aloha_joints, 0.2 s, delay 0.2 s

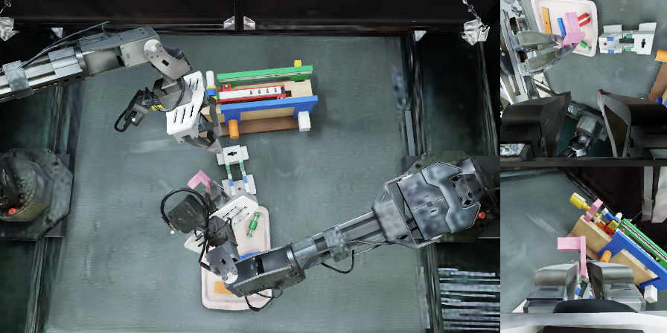R joints 21 33 -14 -60 83 77, -7 49 161, 82 27 -51, 52 -72 46, 5. L joints 25 5 6 -37 71 -151, 61 34 232, -45 -39 -80, 87 -2 -48, 29. Camera -180 -17 993, 25 -1 -97, 1 -100 1
[0.436, 0.092, 0.098, -0.648, 1.246, -2.643, 0.48, 0.370, 0.575, -0.238, -1.039, 1.445, 1.352, 0.08]

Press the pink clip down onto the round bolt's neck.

[0.405, 0.109, 0.087, -0.687, 1.242, -2.703, 0.49, 0.415, 0.561, -0.125, -1.207, 1.620, 1.674, 0.00]
